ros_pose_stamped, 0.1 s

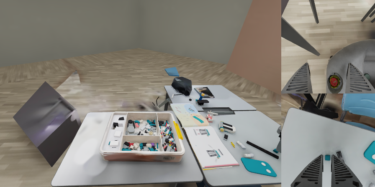R 423 -710 43, -1 -21 -98, -40 90 -19, 26. L 204 265 -207, 35 0 -94, 0 -100 0, 119. Base. Camera 43 24 590, 86 1 -51, 2 -100 0
right_pose: {position: {x: 0.4226, y: -0.7101, z: 0.0431}, orientation: {x: 0.201, y: -0.974, z: 0.104, w: 0.028}}
right_gripper: {position: 0.0264}
left_pose: {position: {x: 0.2043, y: 0.2652, z: -0.2069}, orientation: {x: 0.984, y: -0.001, z: 0.176, w: 0.001}}
left_gripper: {position: 0.1189}
base: {forward: 0.0000, left: 0.0000, turn_left: 0.000}

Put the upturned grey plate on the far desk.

right_pose: {position: {x: 0.4201, y: -0.6969, z: 0.0791}, orientation: {x: 0.212, y: -0.971, z: 0.101, w: 0.031}}
right_gripper: {position: 0.0274}
left_pose: {position: {x: 0.2042, y: 0.2653, z: -0.2070}, orientation: {x: 0.984, y: -0.001, z: 0.175, w: 0.000}}
left_gripper: {position: 0.1188}
